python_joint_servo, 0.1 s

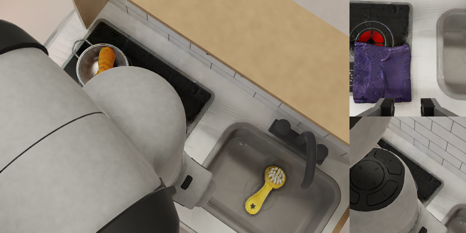R joints -15 21 -1 -172 -6 200 33, 284 -63 129, 11 0 -99, 4 -100 0, 27. Camera 198 -151 1107, 17 12 -98, 57 -82 0
arm.servo_j([-0.258, 0.372, -0.013, -3.009, -0.104, 3.488, 0.571])
arm.gripper.move(0.027)

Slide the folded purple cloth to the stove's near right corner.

finish()
